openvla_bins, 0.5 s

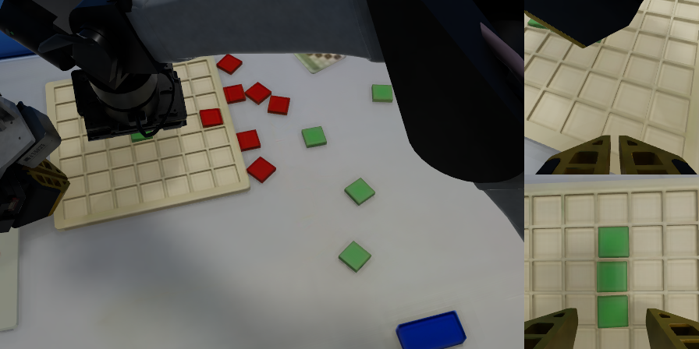R -141 -66 648, -14 13 98, 97 -18 16, 44. L -221 10 623, 63 -4 77, 56 71 -43, 4. Camera 546, 0 -55 -84

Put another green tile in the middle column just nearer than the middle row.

191 146 119 154 106 113 121 128 129 128 127 129 127 11
